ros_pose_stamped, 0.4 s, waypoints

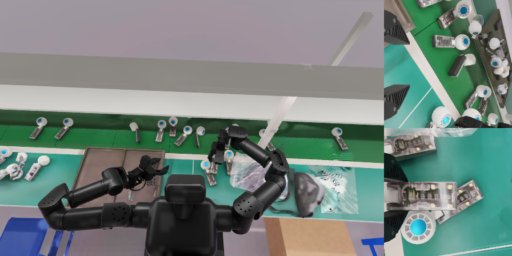R 413 -186 85, -5 0 -100, 17 99 -1, 43. L 354 137 144, 62 -50 -60, -63 -78 0, 64. Camera -179 -20 1342, 55 -1 -83, 2 -100 2
right_pose: {position: {x: 0.4127, y: -0.1860, z: 0.0849}, orientation: {x: -0.083, y: -0.996, z: 0.004, w: 0.027}}
right_gripper: {position: 0.0428}
left_pose: {position: {x: 0.3542, y: 0.1370, z: 0.1443}, orientation: {x: 0.844, y: -0.299, z: 0.421, w: 0.146}}
left_gripper: {position: 0.0639}

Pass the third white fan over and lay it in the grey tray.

right_pose: {position: {x: 0.4029, y: -0.0724, z: 0.0927}, orientation: {x: -0.242, y: -0.970, z: -0.007, w: 0.026}}
right_gripper: {position: 0.0269}
left_pose: {position: {x: 0.3078, y: 0.1096, z: 0.1418}, orientation: {x: 0.815, y: -0.340, z: 0.432, w: 0.181}}
left_gripper: {position: 0.0685}
